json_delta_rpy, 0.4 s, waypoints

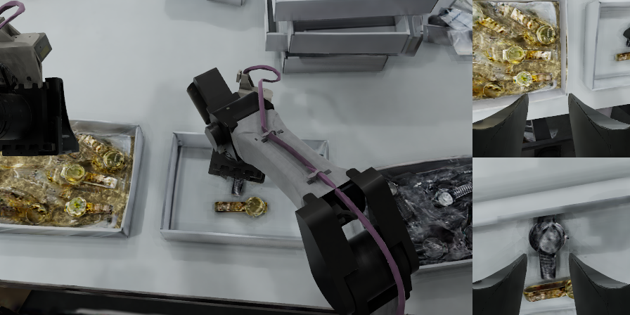R 349 18 22, 29 -5 -96, -11 -99 2, 45. L 293 274 203, 48 -20 -85, 1 -97 23, 41. Camera -2 -16 861, 42 5 -91, 11 -99 0

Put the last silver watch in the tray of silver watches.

{"right": {"position": {"x": -0.7, "y": -0.1, "z": -1.6}, "rotation": {"roll": 0.1, "pitch": 0.0, "yaw": 0.0}, "grip": 0.38}, "left": {"grip": 0.47}}
